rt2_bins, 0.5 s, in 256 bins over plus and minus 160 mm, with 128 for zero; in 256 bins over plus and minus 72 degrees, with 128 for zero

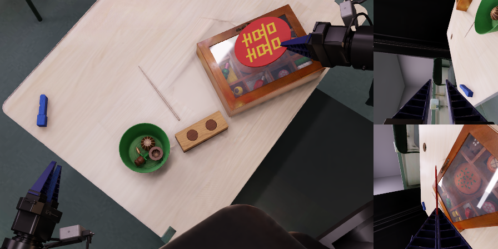R 397 -444 156, 73 45 -52, -44 -29 -85, 3. L 425 122 158, 63 -77 -7, -17 -4 -98, 28. Camera 136 -16 1105, 23 -14 -96, -54 -84 0

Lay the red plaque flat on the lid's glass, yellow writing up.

0 132 129 112 127 129 128 191 128 128 128 128 128 128 186
